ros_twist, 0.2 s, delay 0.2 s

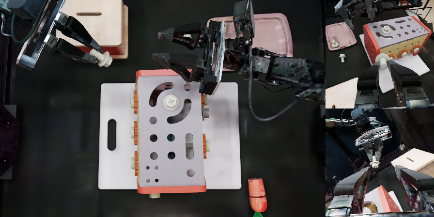R 170 11 230, 20 98 7, 89 -15 -43, 48. L 161 136 217, -34 -83 -45, -94 33 11, 11. Camera 1 4 698, 12 1 -99, 0 -100 -1

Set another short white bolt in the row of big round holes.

right_twist: {linear: {x: 0.003, y: 0.013, z: 0.004}, angular: {x: 0.00, y: 0.01, z: 0.01}}
right_gripper: {position: 0.048}
left_twist: {linear: {x: 0.037, y: -0.061, z: 0.048}, angular: {x: -0.17, y: 0.04, z: -0.03}}
left_gripper: {position: 0.000}
